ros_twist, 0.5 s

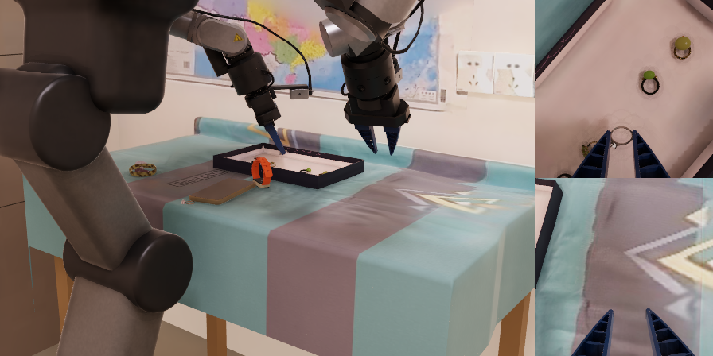R 400 -298 112, 52 9 -85, 18 -98 0, 28. L 488 16 54, 29 -32 -90, -75 -66 0, 18. Camera -741 -905 398, 76 60 -26, 62 -79 0

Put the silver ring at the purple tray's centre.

right_twist: {linear: {x: 0.000, y: 0.000, z: 0.000}, angular: {x: 0.00, y: 0.00, z: 0.00}}
right_gripper: {position: 0.028}
left_twist: {linear: {x: 0.010, y: -0.006, z: -0.053}, angular: {x: -0.03, y: -0.03, z: 0.04}}
left_gripper: {position: 0.014}
